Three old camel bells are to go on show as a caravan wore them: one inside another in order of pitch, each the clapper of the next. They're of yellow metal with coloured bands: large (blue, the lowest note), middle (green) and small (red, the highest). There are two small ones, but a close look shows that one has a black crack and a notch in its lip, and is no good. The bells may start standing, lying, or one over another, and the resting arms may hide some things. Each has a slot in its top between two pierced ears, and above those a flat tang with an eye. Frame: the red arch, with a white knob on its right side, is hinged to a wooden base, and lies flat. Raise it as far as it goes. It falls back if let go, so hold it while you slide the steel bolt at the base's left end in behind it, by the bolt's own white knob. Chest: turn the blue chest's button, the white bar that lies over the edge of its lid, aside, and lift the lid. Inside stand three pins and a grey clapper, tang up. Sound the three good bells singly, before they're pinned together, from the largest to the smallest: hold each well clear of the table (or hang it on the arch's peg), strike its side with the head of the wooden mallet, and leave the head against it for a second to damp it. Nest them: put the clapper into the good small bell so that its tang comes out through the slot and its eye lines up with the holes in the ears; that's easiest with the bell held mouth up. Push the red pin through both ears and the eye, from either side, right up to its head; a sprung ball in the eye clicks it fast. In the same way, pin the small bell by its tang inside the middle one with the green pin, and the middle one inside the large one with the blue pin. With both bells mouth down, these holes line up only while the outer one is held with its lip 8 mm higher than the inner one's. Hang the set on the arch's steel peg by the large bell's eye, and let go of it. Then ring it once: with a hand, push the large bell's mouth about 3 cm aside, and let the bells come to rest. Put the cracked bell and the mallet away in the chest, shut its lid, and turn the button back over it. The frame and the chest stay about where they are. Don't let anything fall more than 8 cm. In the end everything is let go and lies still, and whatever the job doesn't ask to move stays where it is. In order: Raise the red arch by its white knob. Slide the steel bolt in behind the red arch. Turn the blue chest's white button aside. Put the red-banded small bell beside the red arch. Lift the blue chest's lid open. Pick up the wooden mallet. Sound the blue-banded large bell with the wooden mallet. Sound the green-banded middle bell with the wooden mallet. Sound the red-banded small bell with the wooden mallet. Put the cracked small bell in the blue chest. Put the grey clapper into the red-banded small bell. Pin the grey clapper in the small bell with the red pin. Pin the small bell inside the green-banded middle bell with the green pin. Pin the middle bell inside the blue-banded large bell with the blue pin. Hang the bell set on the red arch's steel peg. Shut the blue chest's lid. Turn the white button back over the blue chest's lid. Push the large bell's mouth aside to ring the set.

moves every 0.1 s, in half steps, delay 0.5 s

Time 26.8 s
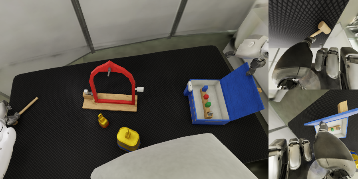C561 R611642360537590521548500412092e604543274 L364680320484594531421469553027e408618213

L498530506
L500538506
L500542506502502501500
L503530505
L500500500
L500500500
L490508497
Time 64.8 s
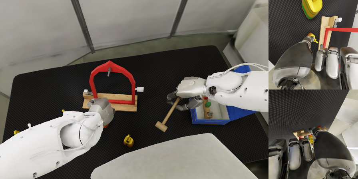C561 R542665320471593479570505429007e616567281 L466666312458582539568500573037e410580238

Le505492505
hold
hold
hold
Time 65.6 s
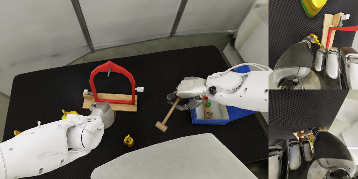C561 R542665320471593479570505429007e616567281 L466672311458582540569501572037e413577242

R470500482497536495496 L500500500500500500488e513478514
R460500477495546495496 L500500500500500500488e518472517
R470500482497534495496 L500482500499500502488
R480500489499520498496 L500464500
R489498495500510500496 L534450513500506500490
L566442524501512498490e540450529
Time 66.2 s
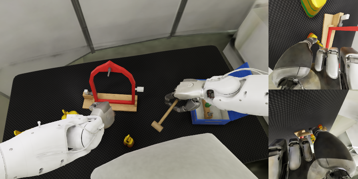C561 R538665318470594483556503417007e616566280 L466671311458582540569500572015e413576242

L587446529502518499490e555450543
L597456532502520501490
L597460532500518500490
L591462530500516500490
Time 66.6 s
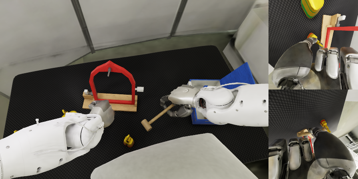C561 R533665315469594487540500409007e616565280 L469665312459582540571501571015e417571244

L564474523500512500490
L540484513502508501490
L517494506
L504498501
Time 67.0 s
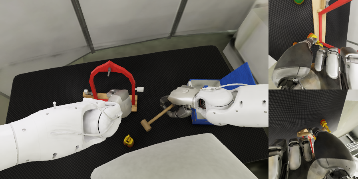C561 R533665315469594487540500408007e616565280 L489654319465582546580500561015e425565251

hold
hold
hold
hold
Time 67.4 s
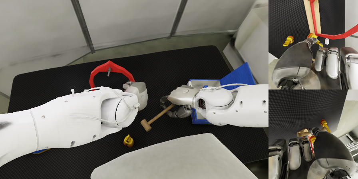C561 R533665315469594487540501408007e616565280 L499650322469582548583499555015e432564256

hold
hold
hold
hold
hold
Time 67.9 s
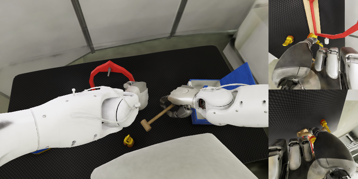C561 R533665315469594487540501408007e616565280 L499650322468582548583500555015e432563256

R493500513
R485500525498498499496
R457498561498496501496
R432496596499494502496
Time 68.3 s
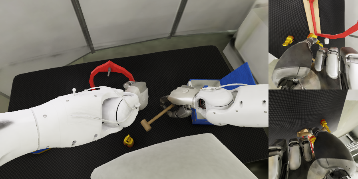C561 R533665315469594487540501408007e614566281 L499650322468582548583500555015e432563256

R457498555
R489502510
R498502501
hold
hold
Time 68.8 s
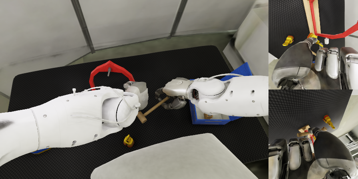C561 R524664329469594486542501409007e609567285 L499650322468581548583500555015e432563256

hold
hold
R499498502
hold
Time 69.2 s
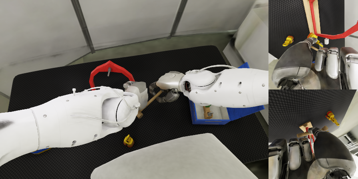C561 R523664330469594485543500410007e605568287 L498650322468581548583500556015e433563256

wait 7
R514500479
R528500458
R562498452500496492496
R587492452502492486496
R601480487506484477496 L476484490500504500490
R605472523509478467496 L452468477501510498490
R607466534507478465496 L421444463502516494490
R607464534507476465496 L396428448502522494490
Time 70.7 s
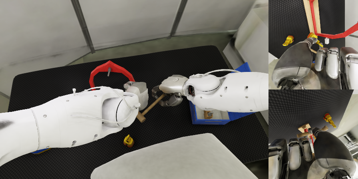C561 R529664323471595485544499410007e610565284 L499650322468582548583500555015e431562255

R607466534508476463496 L391422449502520492490
R609470533508476463496 L397426450502520492490e437482368
R611480533508476463496 L427448464503514495490e465486404
R609490533507476465496 L456464480502508499490
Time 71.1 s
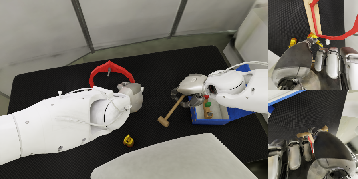C561 R552659325494599487556492417007e616557276 L489644316474582550588498548015e424558244

R603506531507478465496 L480484491
R602518529507478467496 L494496498
R574520519504484476496
R543516511502492486496
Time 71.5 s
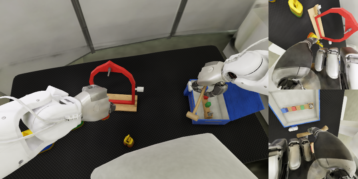C561 R576653332524597495567480428007e615550272 L469629306485583555593493535015e410554222

R519508505502496492496 Le508486500
R506504500 Le508486500
hold
hold
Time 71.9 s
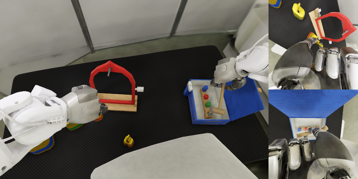C561 R596655338545589505571468437007e612548273 L467628305487583555594494533015e409554217

hold
hold
hold
hold
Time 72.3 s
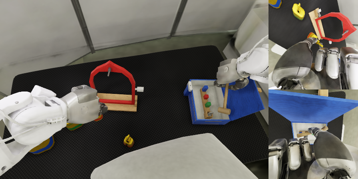C561 R598656339547588507571466438007e612548274 L467628305487583555594493533015e409553217

hold
hold
R501518498499500498496
R502538499499502496496
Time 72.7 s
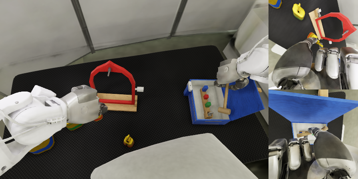C561 R599656339548588507571466438007e611549274 L466628305486583555594494533015e409553217

R502556499499502496496
R502568499500502494496
R501556498
R500540500
R498526501
R498516499
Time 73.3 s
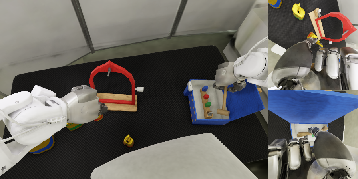C561 R599662339550587506570464438007e610551276 L466628305486583555594494533015e409553217

R500506500
hold
hold
hold
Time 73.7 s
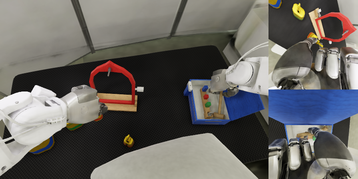C561 R599673339552585505568462437007e608557281 L466628305486583555594494533015e409552217

R498502499499500502526
R498500499500500500526
R500500500500500500517
hold
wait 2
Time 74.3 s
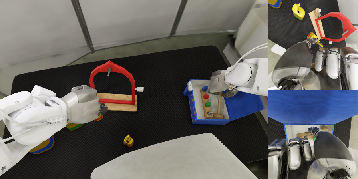C561 R599673339552585506568463437010e608558282 L466628305486583555594494533015e409552217

hold
hold
hold
R490482499
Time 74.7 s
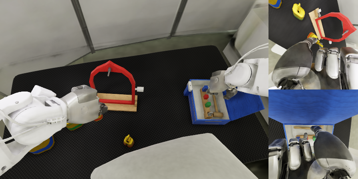C561 R599674339552585505568463437027e608558282 L466628305486583555594494533015e409552217

R478466496
R450456487497500505500
R426450476491500510500
R404470463487498519500
R391490451483496525500
R386498445483496526500
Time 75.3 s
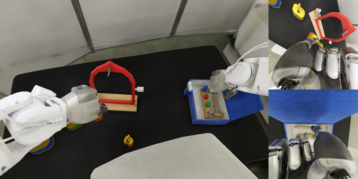C561 R597670339551586506568463437027e608556281 L466628305486583555594494533015e409552217

R388498446483496526500
R388498446481496526500
R388498446480496528500
R386500445480498528500
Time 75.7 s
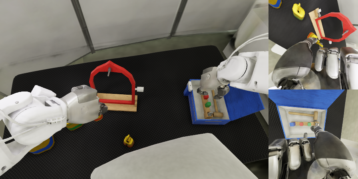C561 R577663331539592498574467441027e607552279 L466628305486583555594494533015e409552217

R388500446481498526500
R388500446483496526500
R388500446483496526500
R388500446481496526500
